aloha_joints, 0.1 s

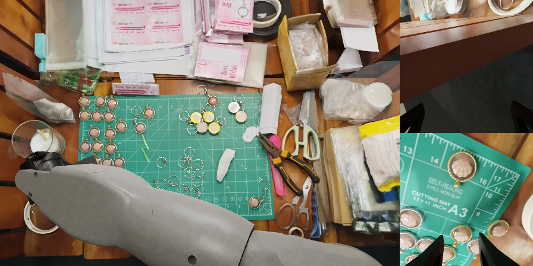R joints -59 -31 92 94 45 44 68, 486 -4 37, 0 1 -100, -40 92 1, 35. L joints -38 18 -1 -138 -78 13 45, 365 232 146, 79 -3 -62, -62 2 -79, 89. Camera 442 -233 744, 21 -2 -98, -2 -100 2
[-0.672, 0.315, -0.025, -2.407, -1.368, 0.227, 0.793, 0.99, -1.025, -0.533, 1.598, 1.644, 0.781, 0.766, 1.193, 0.39]

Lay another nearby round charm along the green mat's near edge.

[-0.672, 0.315, -0.025, -2.407, -1.368, 0.227, 0.793, 0.99, -1.033, -0.521, 1.612, 1.623, 0.848, 0.869, 1.131, 0.39]
